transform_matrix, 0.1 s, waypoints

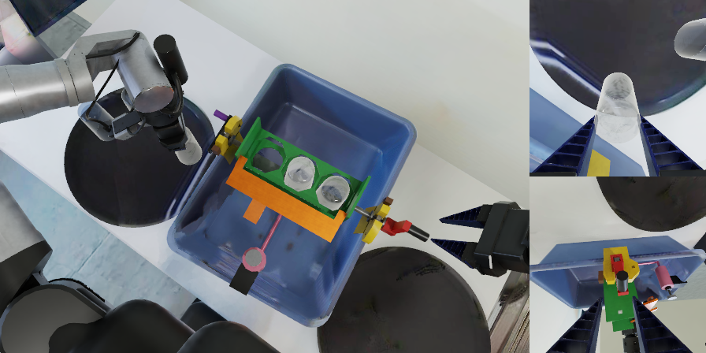R 440 -182 270, -10 50 -86, -99 -7 7, 39. L 347 365 124, -3 1 -100, 64 77 -2, 52. Camera 190 22 935, 23 16 -96, 57 -82 0
right matrix: 0.028 -0.995 -0.098 0.440 -0.866 -0.073 0.495 -0.182 -0.500 0.071 -0.863 0.270; gripper: 0.039
left matrix: -0.766 0.642 -0.034 0.347 0.643 0.766 0.008 0.365 0.031 -0.016 -0.999 0.124; gripper: 0.052

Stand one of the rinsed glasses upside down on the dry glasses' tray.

right matrix: 0.032 -0.996 -0.089 0.441 -0.865 -0.072 0.497 -0.182 -0.501 0.061 -0.863 0.269; gripper: 0.040
left matrix: -0.769 0.637 -0.045 0.346 0.638 0.770 0.005 0.366 0.038 -0.025 -0.999 0.120; gripper: 0.012
